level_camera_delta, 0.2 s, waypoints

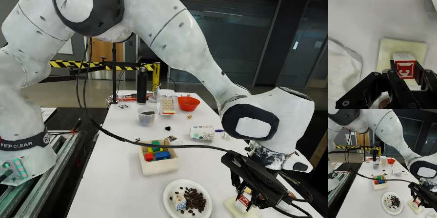R 278 423 321, -3 100 0, -56 -2 83, 29. Camera 463, 4 40 91, 100 -9 0

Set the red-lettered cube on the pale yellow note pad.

R502503501500499498471
